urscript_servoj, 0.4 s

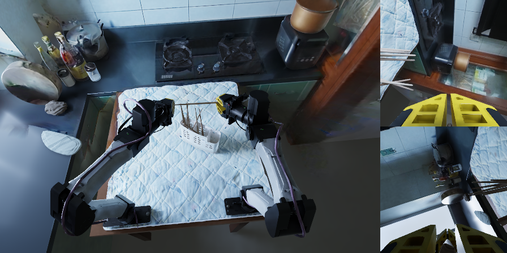R joints 2 58 56 -16 -34 91, 324 -157 341, 77 58 -25, -31 0 -95, 17. L joints -35 70 60 -5 -3 -101, 342 27 333, 82 -51 -26, 31 1 95, 3. Camera -190 -18 958, 55 -2 -83, -8 -100 -3
servoj([0.0295, 1.0082, 0.9783, -0.2809, -0.5965, 1.5822]) # right
rq_move(209) # right
servoj([-0.6192, 1.2239, 1.0549, -0.0949, -0.0534, -1.7600]) # left
rq_move(246) # left

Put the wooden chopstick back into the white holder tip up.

servoj([-0.0907, 0.9001, 1.0028, -0.5162, -0.7138, 1.3686]) # right
rq_move(137) # right
servoj([-0.6099, 1.2304, 1.0704, -0.1231, -0.0308, -1.6836]) # left
rq_move(255) # left
